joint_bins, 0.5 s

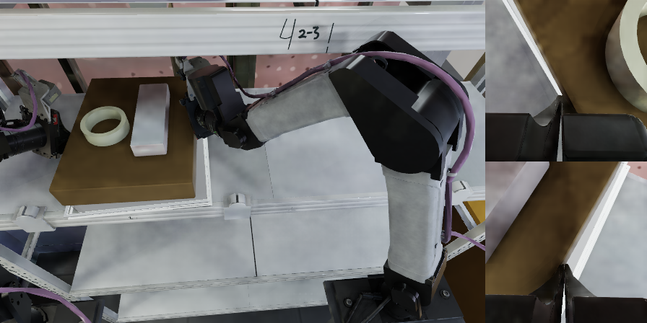R joints 44 116 67 20 15 7, 412 36 75, 79 41 -46, 47 -88 2, 0. L joints 16 99 39 20 38 26, 395 327 45, 76 -43 -50, -48 -88 2, 0. Camera -95 -16 568, 61 -7 -79, -8 -100 3

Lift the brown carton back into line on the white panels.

127 119 131 123 129 127 0 130 126 135 118 130 130 0
